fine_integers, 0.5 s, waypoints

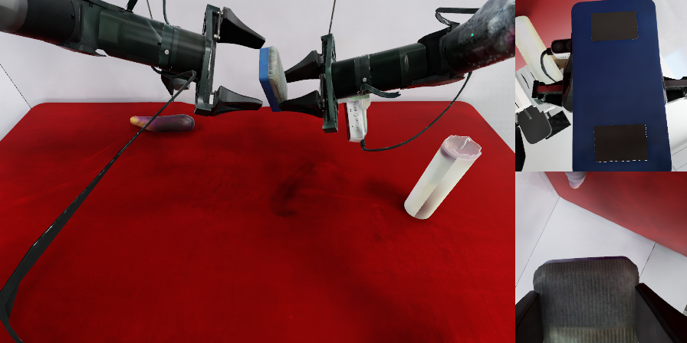R 405 -68 182, 25 89 -37, -88 5 -48, 47. L 375 -11 233, 14 -93 -35, 87 -5 48, 99. Camera -19 -14 441, 68 0 -74, -1 -100 0
40498,-6772,18195,-15774,12012,4956,4712,37481,-1098,23336,16429,10977,-5802,9850

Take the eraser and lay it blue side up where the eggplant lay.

40509,-6762,18218,-15775,11998,4970,316,38244,-3033,22620,16327,11103,-5841,9574
